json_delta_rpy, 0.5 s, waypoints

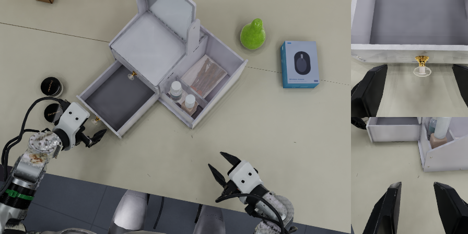R 232 -59 107, 46 78 -43, 86 -51 -1, 35. L 250 263 35, 63 -31 -71, -44 -90 1, 70. Camera 141 14 853, 21 6 -98, 28 -96 0

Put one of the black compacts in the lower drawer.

{"right": {"position": {"x": -0.1, "y": 0.0, "z": -0.2}, "rotation": {"roll": 0.0, "pitch": 0.1, "yaw": 0.1}, "grip": 0.45}, "left": {"position": {"x": -13.8, "y": 61.1, "z": 52.0}, "rotation": {"roll": 2.0, "pitch": 5.9, "yaw": 25.1}, "grip": 0.89}}
